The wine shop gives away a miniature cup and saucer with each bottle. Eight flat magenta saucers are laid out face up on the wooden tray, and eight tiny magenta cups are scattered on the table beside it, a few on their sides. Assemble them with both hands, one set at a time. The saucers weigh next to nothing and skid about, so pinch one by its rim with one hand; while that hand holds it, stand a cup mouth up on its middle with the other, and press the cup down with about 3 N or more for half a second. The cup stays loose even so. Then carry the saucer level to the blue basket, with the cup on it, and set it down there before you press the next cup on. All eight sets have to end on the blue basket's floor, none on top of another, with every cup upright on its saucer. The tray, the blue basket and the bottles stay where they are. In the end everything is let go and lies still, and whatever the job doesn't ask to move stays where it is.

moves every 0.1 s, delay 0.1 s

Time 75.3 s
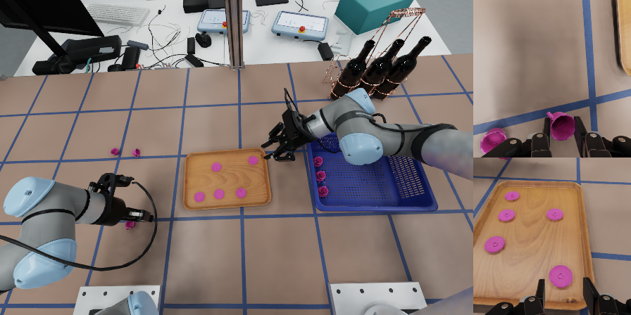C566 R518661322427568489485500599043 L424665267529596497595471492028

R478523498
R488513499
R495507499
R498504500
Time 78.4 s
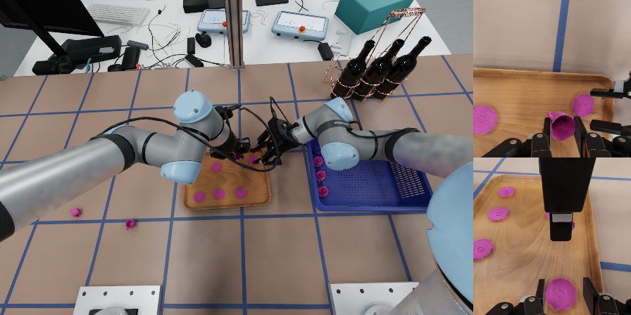C566 R511668321427567487483500599043 L498661319528596505595472515028

L513502501
L507501501
L503501500
L502501500
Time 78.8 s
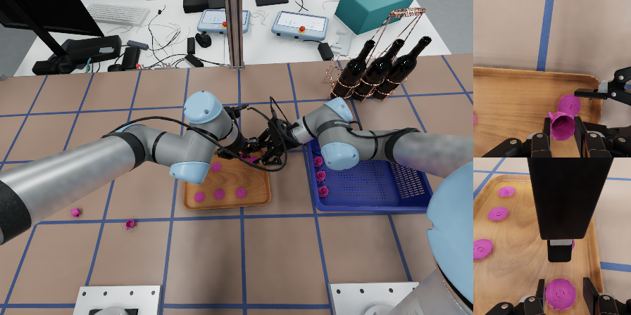C566 R511668321427567487483500599043 L504661319529596505594471516028

hold
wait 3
R498506498 L502503501
R496511497 L506507501
R495513496 L506507501
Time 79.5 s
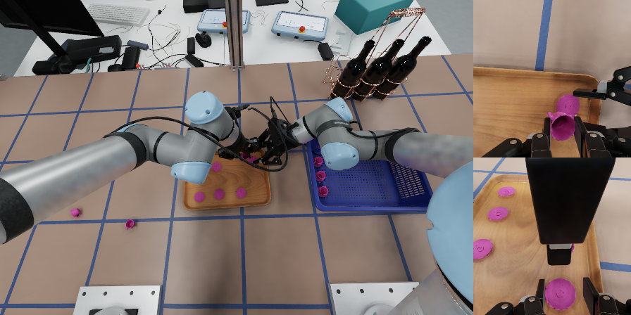C566 R511668321427567487483500599043 L505662319529596505594471517028

R496513496 L509510502
R497511497 L511511502
R498508498 L513513502
R499505499 L514514502
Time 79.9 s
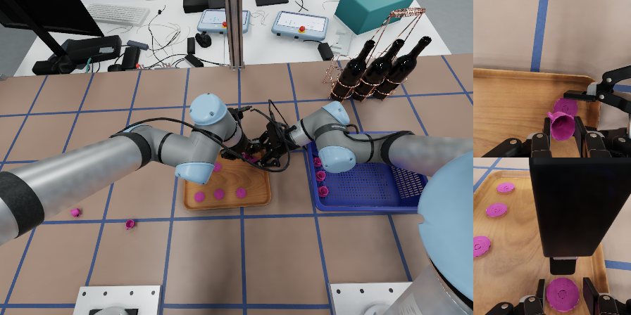C566 R510671321427567487483500599043 L507664319529596505594471517028

R499503499 L515514502
L515515502
L512513502
L508512502
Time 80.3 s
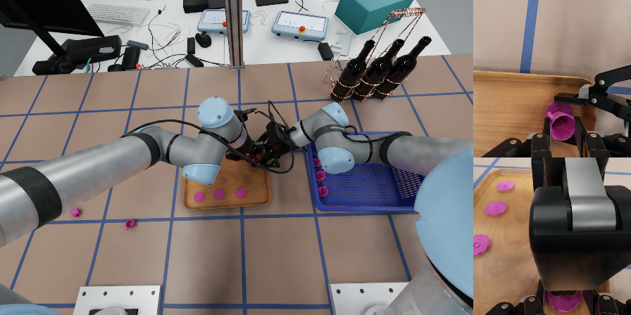C566 R510672321427567487483500599043 L510668320529596505594471517028

R500500500500500500482 L505509501
R501499500500500500482 L503508501
R500499500500500500482 L501506500
L501505500
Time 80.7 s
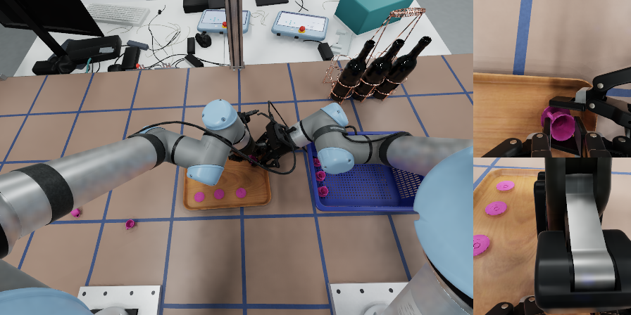C566 R509672320427567487483500599043 L512670320529596505594471517028

R500499500500500500489 L500504500
R500499500500500500491 L500503500
R500499500500500500491 L500503500
R500499501500500500491 L499503499
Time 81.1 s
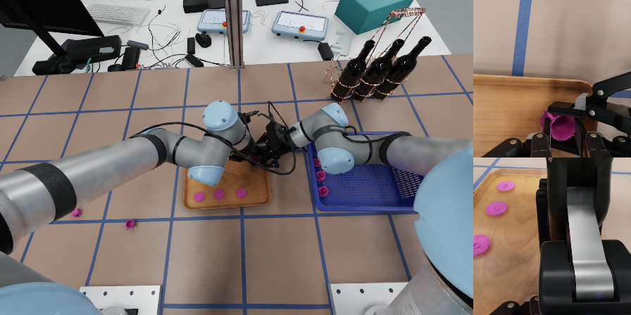C566 R509672320427567487483501599035 L512671320529596505594471516028

R500499501 L499503499
L499503499
L499503498
L499502498
L499502498
L499502498
L499500498
L499497498
L499497498
L499498498
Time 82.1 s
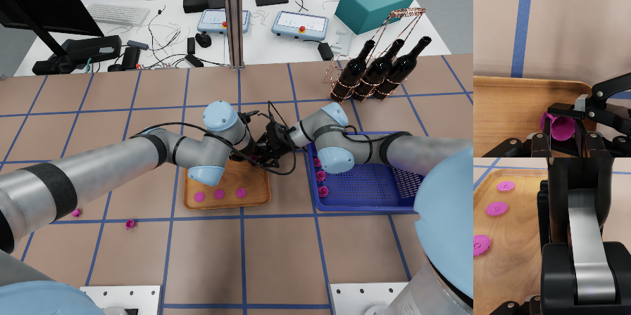C566 R509672320427567487483501599035 L512671321529596506594471516028

L499498498499500500514
L499498499500500500506
L498495498500500500506
L497491498500500500506
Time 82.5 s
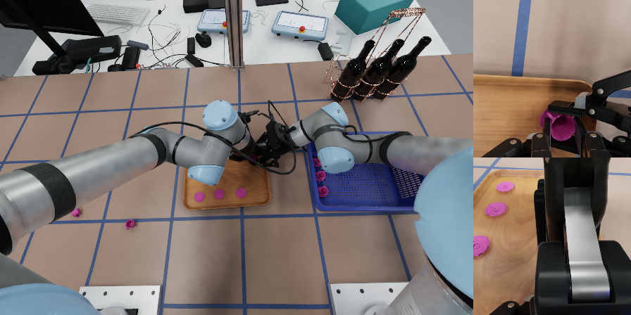C566 R509672321427567487483500599035 L512670321529596505594471516029

R501502498 L496490499
R501502498 L495489498
R501502498 L493489499
R500502498 L492490498
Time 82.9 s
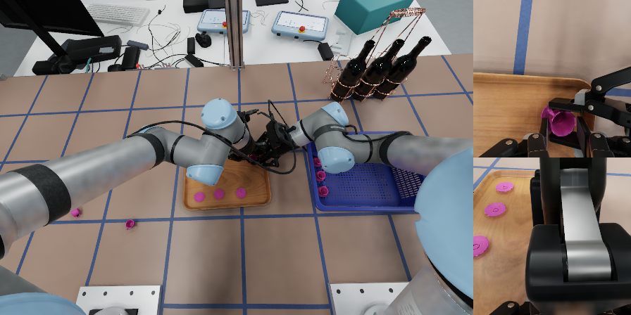C566 R509671321427567487483500599035 L512669320529596505594471516033

R500502498 L492491498
R500500499 L492491498500500500505
R500499500 L493492498500500500505
R500498500 L494493499500500500505
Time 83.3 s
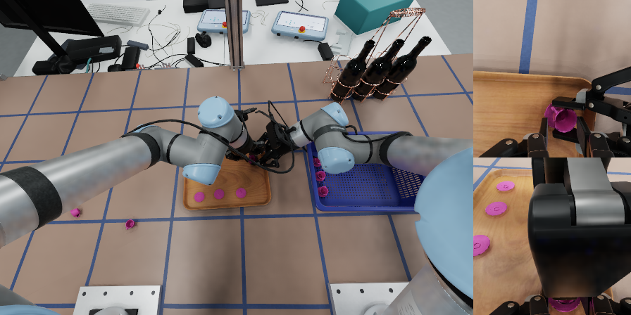C566 R510672320427567487483501599035 L510667320529596505594471517033

R500497500 L494493499500501500505
R500496501 L494494499
R500496501 L495494499
R500496501 L495495499
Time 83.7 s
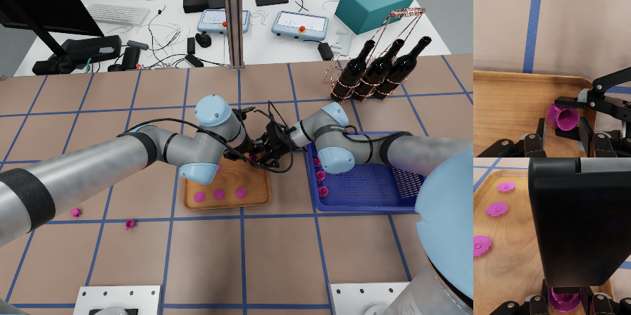C566 R510672320427567487483501599035 L509665320529596505594471516039

R500492501 L493493498
R500487501 L490490498
R500488501 L491491498
R500490502 L493493498
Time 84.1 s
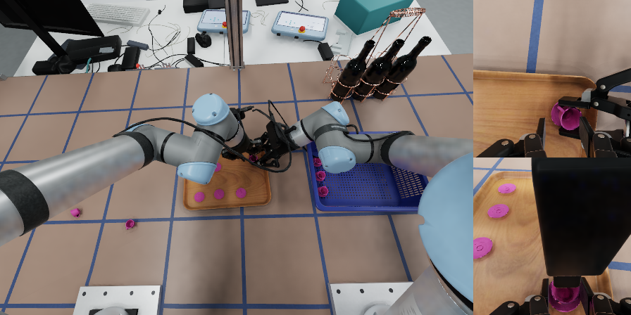C566 R510670320427567487483501599035 L507664320529596505594471516039

R500493502 L496495498
R500496502 L497497499
R500497502 L499498499
R500498502
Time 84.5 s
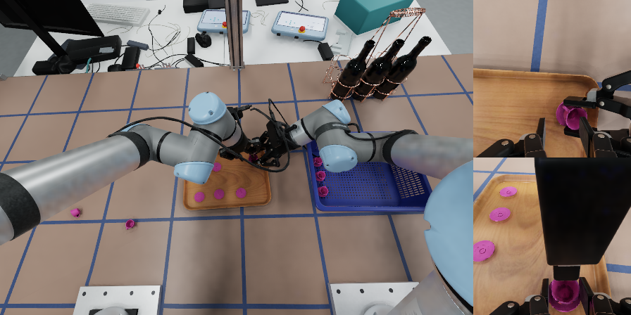C566 R510669320427567487483501599035 L506662319529596505594471516039

R500498502
R500498502
hold
hold
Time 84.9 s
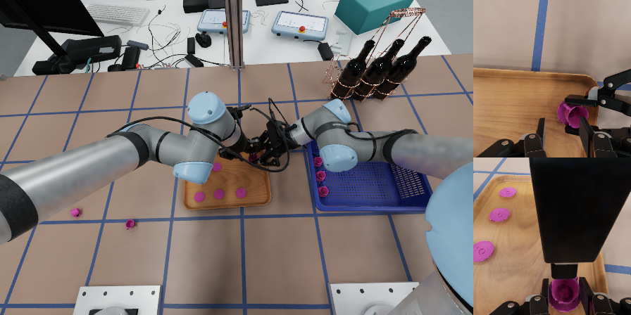C566 R510668320427567487483501599035 L506662319529596505594471516039

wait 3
L497502502499498501500
L486504506499493503500
L470506512498486506500
L450510519496477510500
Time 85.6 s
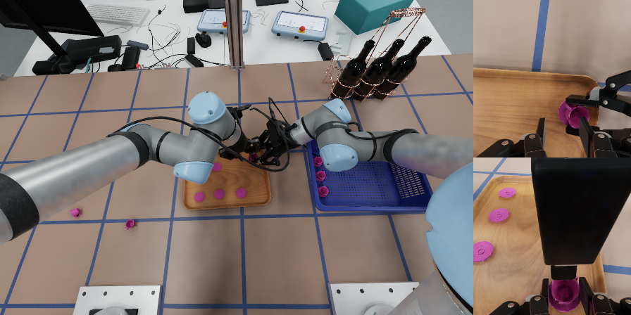C566 R510668321427567487483501599035 L505662320528596505594472518039

L429512525495469513500
L410514529495460517500
L393513531495453520500
L378512530496447522500
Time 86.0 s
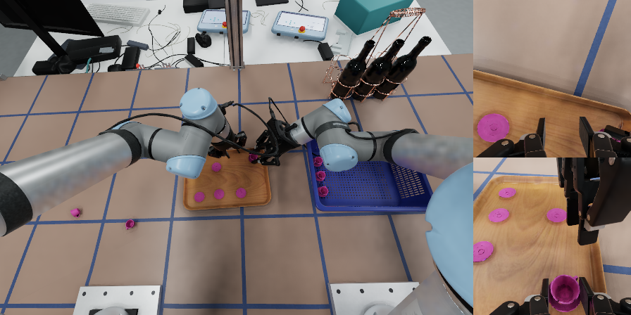C566 R510668321427567487483501599035 L490665325517598507590482540039

L367509526498443524500
L395506518499456519500
L391503514500455520500
L388500509501454521500
